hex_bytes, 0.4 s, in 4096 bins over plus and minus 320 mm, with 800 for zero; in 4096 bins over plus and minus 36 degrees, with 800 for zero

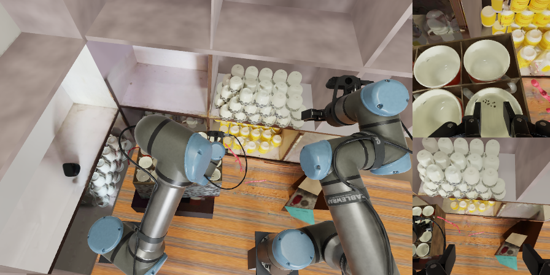R 378 648 452, 4 89 46, 100 -1 -7, 88. L 54 1143 596, 3 87 49, 100 2 -9, 32. Camera 1056, 1 86 51, 100 -1 0

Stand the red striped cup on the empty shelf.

8008008008008008000009027FF6777F580D7F84B7
